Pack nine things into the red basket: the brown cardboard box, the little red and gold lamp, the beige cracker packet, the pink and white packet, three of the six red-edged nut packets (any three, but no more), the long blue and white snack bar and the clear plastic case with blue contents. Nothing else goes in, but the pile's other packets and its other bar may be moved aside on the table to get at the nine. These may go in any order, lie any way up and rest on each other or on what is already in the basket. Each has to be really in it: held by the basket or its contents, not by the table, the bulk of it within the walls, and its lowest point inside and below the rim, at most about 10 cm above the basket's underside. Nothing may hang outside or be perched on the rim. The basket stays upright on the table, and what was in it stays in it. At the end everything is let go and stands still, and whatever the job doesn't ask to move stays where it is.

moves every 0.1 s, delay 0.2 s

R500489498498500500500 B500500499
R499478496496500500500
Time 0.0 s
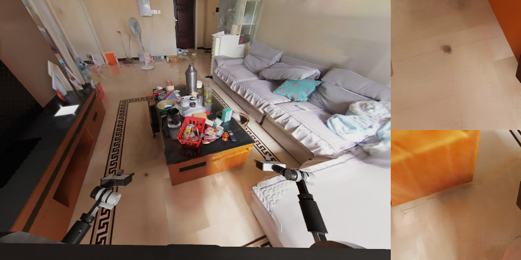C541 R618701394501567574600502498074e622664255 L383715374499569572600499503075e379666235 E500541

R498461495494501500500
R498448492492501500500
R498440493492501500500
R498436493491501500500
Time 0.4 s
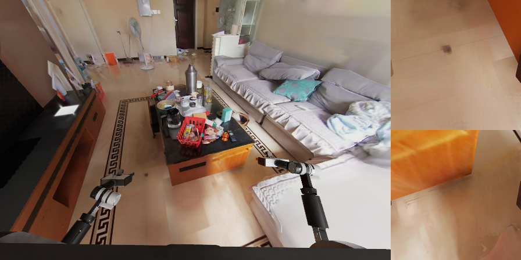C541 R618692392501572569600501497074e622663259 L383715374499569572600499503075e379666235 E500541

R498435494491501500500
R498436494491501500500
R498436493491501500500
R497435493492501500500
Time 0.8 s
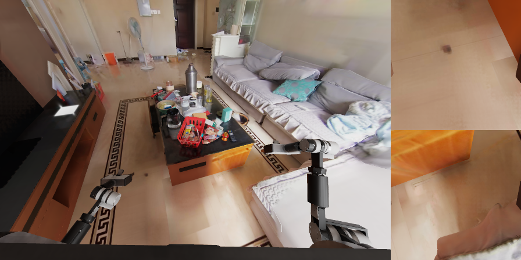C541 R617662386502584555600501496074e622654282 L383715374499569572600499503075e379666235 E500541

R497440494492501500500
R498444496493501500500
R499460497495500500500
R499474499497500500500
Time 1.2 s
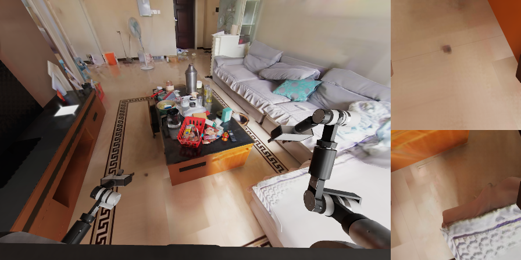C541 R616636382502591542600500494074e622638304 L383715374499569572600499503075e379666235 E500541

R500489499
R500497501
hold
hold
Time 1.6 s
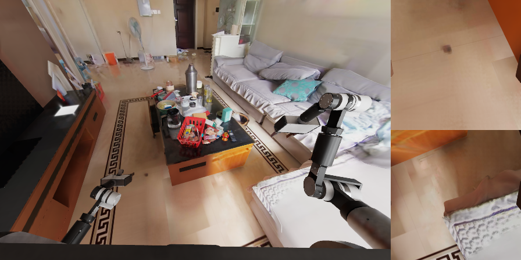C541 R615627381502593537600500494074e622630312 L383715374499569572600499503075e379666235 E500541

B505499504
B510498508
B514497511
B518496513
B519495515
B520495515
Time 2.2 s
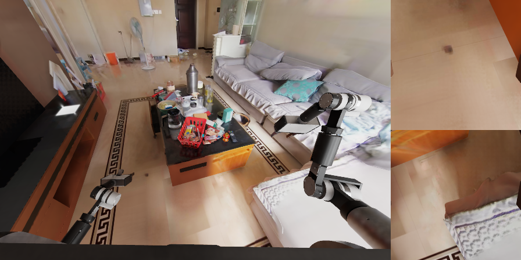C542 R618625378503593537600500492074e624628309 L386714374500569572600499501075e380665235 E500541

B520495515
B520495515
B520495516
B520495516
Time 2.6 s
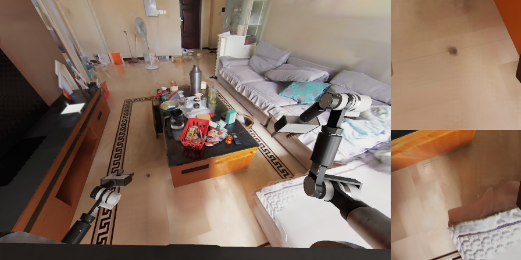C542 R612627379503593537600500493074e618630310 L380716373499569572600499502075e375667234 E500541

B520495516
B520495516
B520495516
B520495516
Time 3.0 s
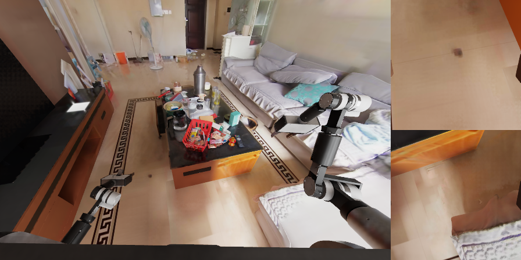C542 R615626386502593537600500494074e622629317 L383715377498569572600499503075e380665238 E500541

B519495516
B519495516
B519495515
B520495515
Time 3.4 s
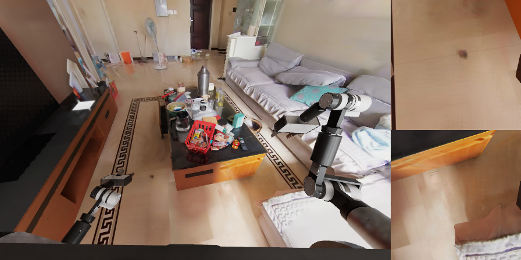C541 R618624382502593537600500494074e624627313 L385712374499569572600499503075e382663235 E500541

B520495516
B520495516
B520495516
B520495516
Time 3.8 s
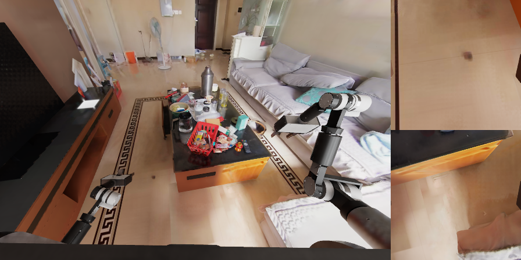C542 R616630376503593537600500493074e622633307 L383719370499569572600499502075e379670231 E500541

B520495516
B520495516
B520494516
B520494515
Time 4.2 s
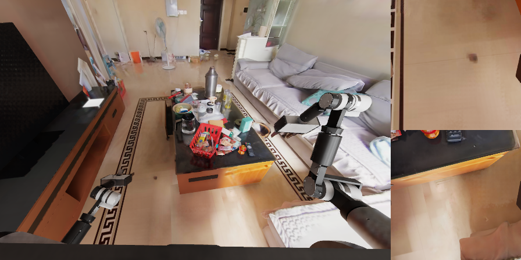C541 R615624381503593537600500493074e621627312 L382713375499569572600499502075e378664236 E500541

B519494515
B519495516
B519495516
B519495516
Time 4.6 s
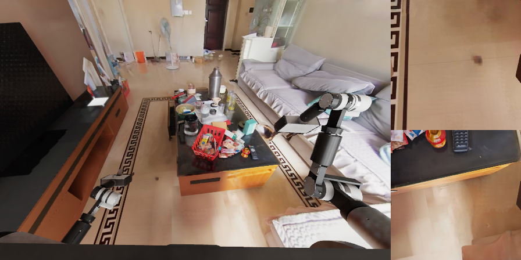C541 R617625381503593537600500493074e623628312 L384714375499569572600499502075e380665236 E500541

B520495516
B520495516
B520495516
B520495516
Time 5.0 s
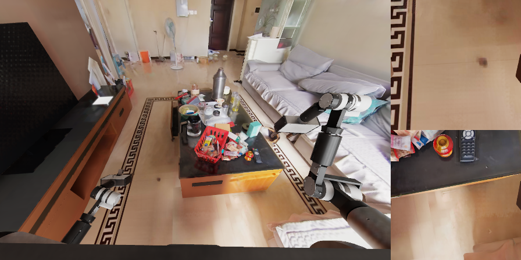C541 R616626379503593537600500492074e622629310 L384715375500569572600499501075e378666236 E500541

B520495516
B520495515
B520495516
B520495515
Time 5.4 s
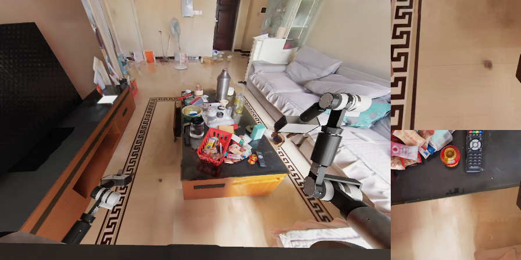C542 R617627380503593537600500493074e623630311 L384716373499569572600499502075e380667234 E500541

B519495516
B519495516
B519495516
B520495516
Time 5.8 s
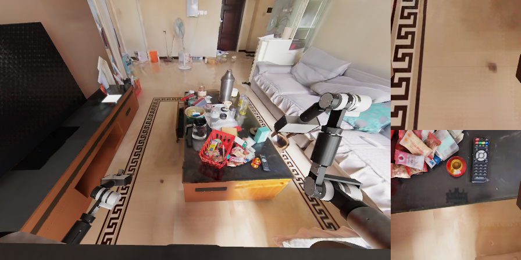C542 R617627380502593537600500494074e624630310 L385716372499569572600499503075e381667233 E500541

B520496516
B520496516
B520496516
B520496516
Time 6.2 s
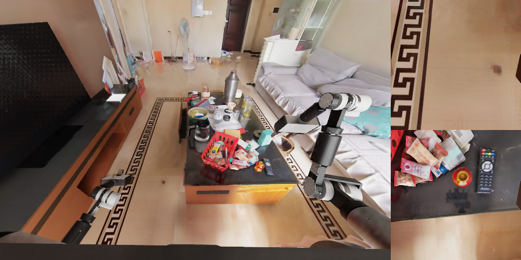C542 R616628379503593537600500492074e622631310 L384717374500569572600499501075e378668235 E500541

B520496516
B520496516
B520497516
B520497515
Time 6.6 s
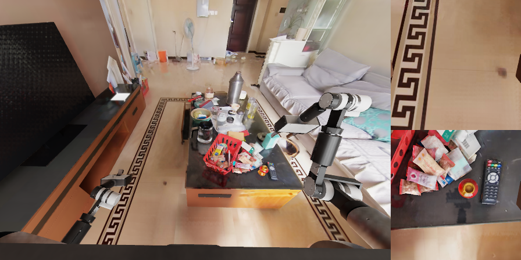C541 R614623380503593537600500493074e621626311 L382712373499569572600499502075e378663234 E500541

B520497515
B520496515
B520496516
B520496516
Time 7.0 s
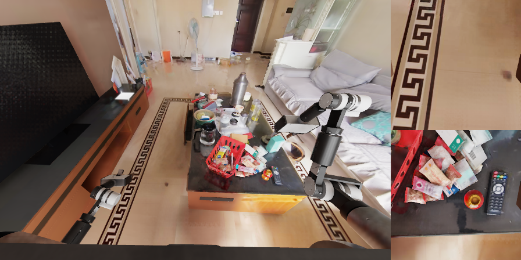C541 R616629380503593537600500494074e623631311 L384717373499569572600499502075e380668234 E500541

B520496516
B520497516
B520497516
B520497516
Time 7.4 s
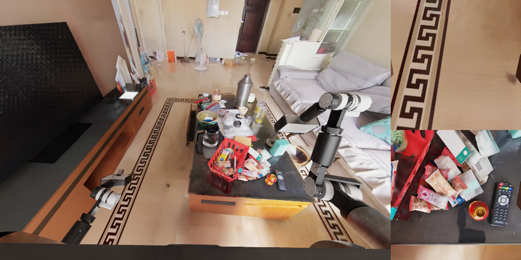C542 R614626381502593537600500494074e621629312 L382715373499569572600499503075e378665234 E500541

B520496516
B520496515
B521496515
B521496515
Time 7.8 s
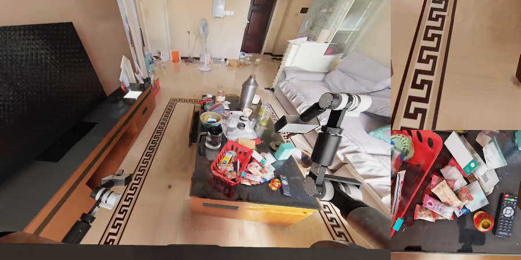C541 R619625379502593537600500495074e626627310 L386713370498569572600499503075e384664231 E500541

B521496516
B520496516
B520496516
B520497516
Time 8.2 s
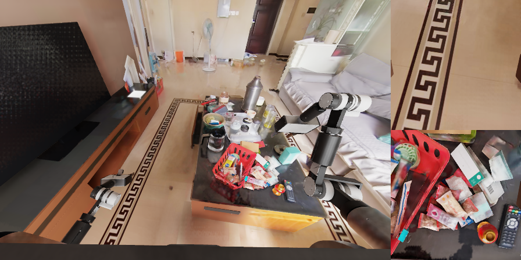C542 R620628376503593537600500493074e626630307 L388716369499569572600499502075e383667230 E500541

B520497516
B520497516
B520496516
B520496515
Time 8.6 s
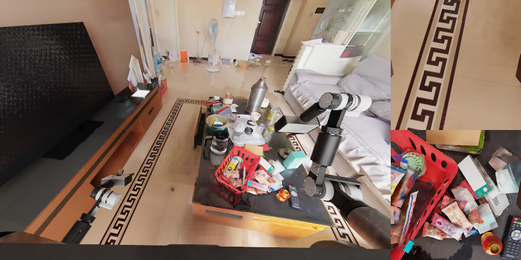C542 R612628378503593537600500492074e618631309 L380717374500569572600499501075e374668235 E500541

B520496515
B520496516
B520496516
B520496516
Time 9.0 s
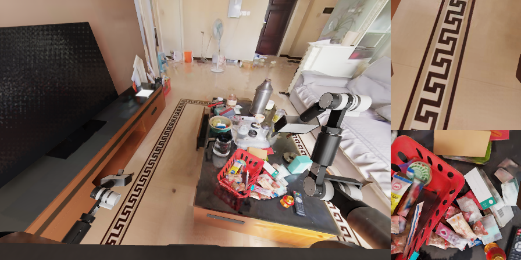C542 R617624375503593537600500493074e623627306 L384713369499569572600499502075e379664230 E500541

B520496516
B520496516
B520496516
B516497511
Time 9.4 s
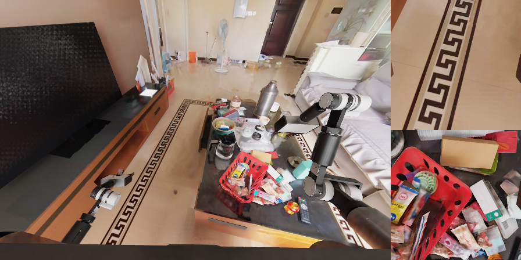C542 R617625383503593537600500493074e623628314 L385714377499569572600499502075e380665238 E500541

B511498507
B506499504
hold
hold
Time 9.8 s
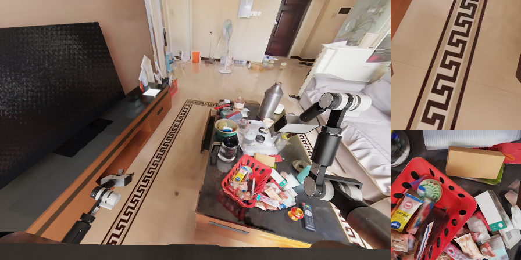C542 R616625376503593537600500492074e622628307 L384714372500569572600499501075e378665233 E500541

hold
E385567
E385566
E432523
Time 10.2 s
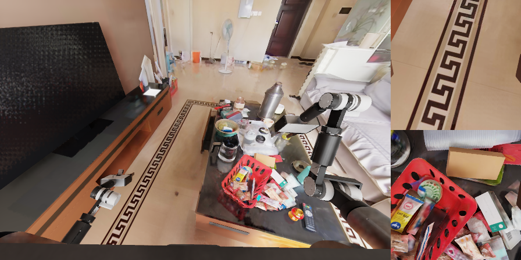C542 R616625376503593537600500492074e622628306 L384714372500569572600499501075e378665233 E497543

E484502
hold
hold
R502508501498504504500
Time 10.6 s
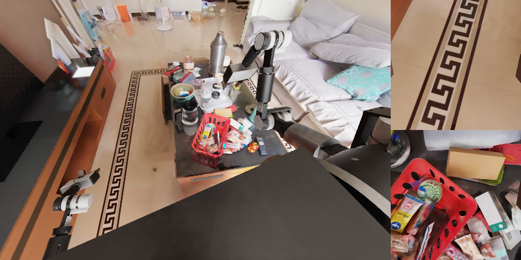C555 R553623410488593536595500531074e585627348 L340712318472569567592499539075e388663187 E477554

R504517503495509508500
R507530504491515514500
R510539506489520519500
R511543506487522520500
R511545506486524521500
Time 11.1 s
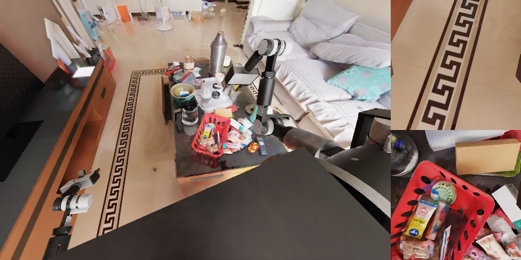C555 R556633413478593530597519512074e584631343 L340712318472569567592499539075e388663187 E477554

R511546507486524522500
R511546506487523521500
R511545506487523521500
R510545506486523522500
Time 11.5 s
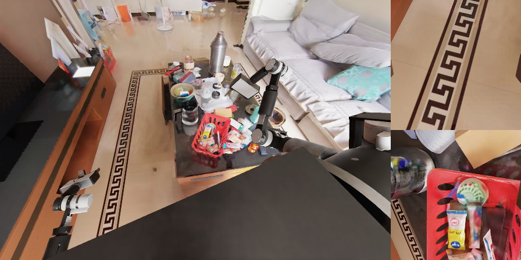C555 R561652416457587525583548471074e583639334 L340712318472569567592499539075e388663187 E477554

R511545507486524522500
R511545507486523521500
R510542506487521520500
R510538506489521519500
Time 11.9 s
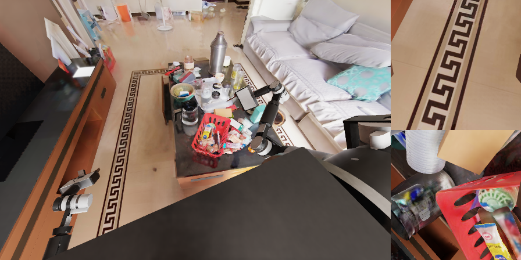C555 R566672420439574528546562436074e582644326 L340712318472569567592499539075e388663187 E477554

R507528503492514513500
R503518501495508508500
R502508501497505504500
hold
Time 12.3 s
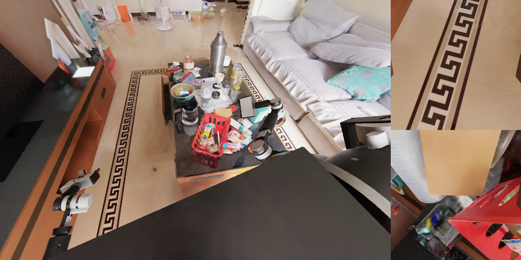C555 R569686422430562535512559420074e582646322 L340712318472569567592499539075e388663187 E477554

hold
hold
R492507504
R484515508501500499500
R481516508
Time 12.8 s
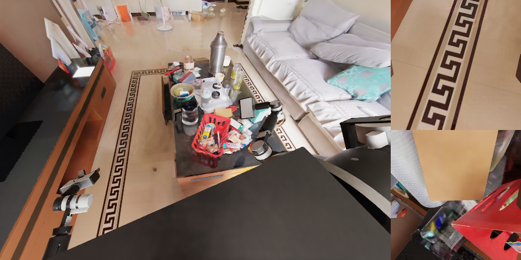C555 R569688423430562536508557418074e581646322 L340712318472569567592499539075e388663187 E477554

R481516508
R485512506
R489509504
R494505503
